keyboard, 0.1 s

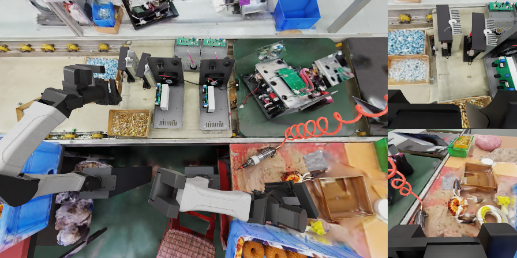R 327 641 -92, 78 58 25, 30 0 -95, 37. L -358 641 286, 13 81 57, 99 -6 -13, 57. Camera 853, 0 97 23, 100 0 0

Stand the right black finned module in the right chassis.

R> d11 f4 s7 e1 L> d6 r2 w6 i1 z5
